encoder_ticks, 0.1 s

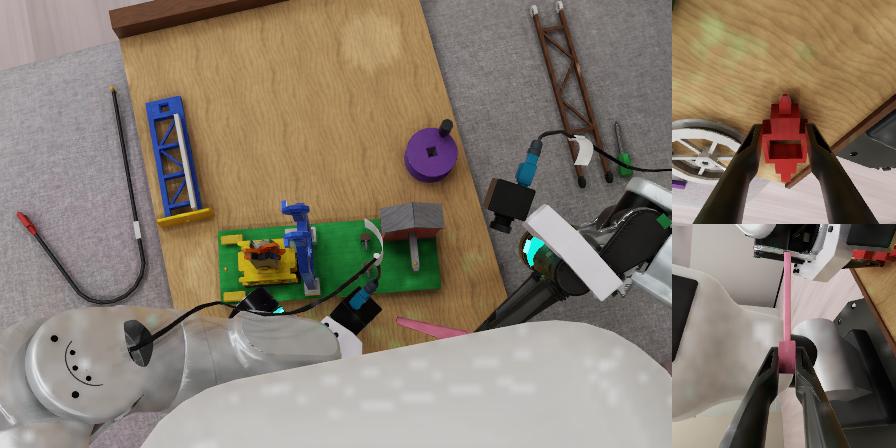R joints -41 -61 60 -7 135 28 75, 163 -104 185, -47 85 -23, 27 -11 -96, 10. L joints -83 15 -128 -7 -98 34 49, 162 63 40, -10 15 -98, -84 -54 0, 28. Camera 163 17 781, 19 -4 -98, -20 -98 0
1582,1359,2732,1972,3584,2367,2902,10,1099,2218,589,1965,931,2431,2605,28

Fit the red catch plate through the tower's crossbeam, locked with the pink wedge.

1582,1359,2732,1972,3584,2367,2902,0,1106,2215,586,1972,933,2428,2601,29
